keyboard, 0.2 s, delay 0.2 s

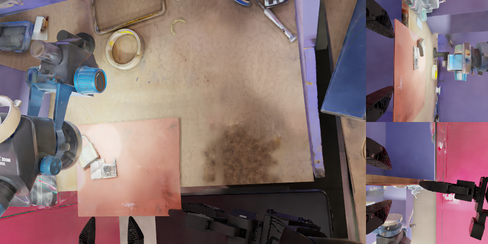R -261 700 -125, -98 -1 20, 0 -100 0, 59. L -421 705 -144, -7 15 99, 100 0 7, 92. Camera 701, -33 94 8, 94 33 0

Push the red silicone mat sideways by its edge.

R> r1 w1 z3 L> a1 w12
